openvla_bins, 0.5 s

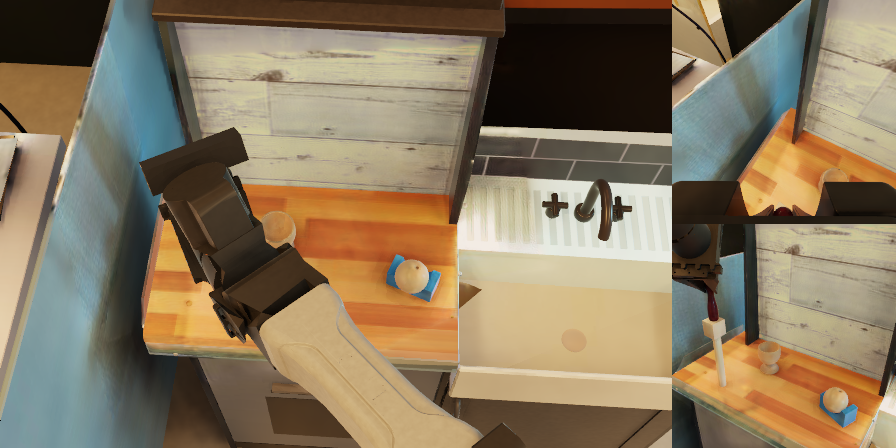R -132 15 919, -35 -37 86, 91 -37 21, 14. Camera 1017, 0 -48 -88

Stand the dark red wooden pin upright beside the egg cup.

156 112 120 139 127 137 22
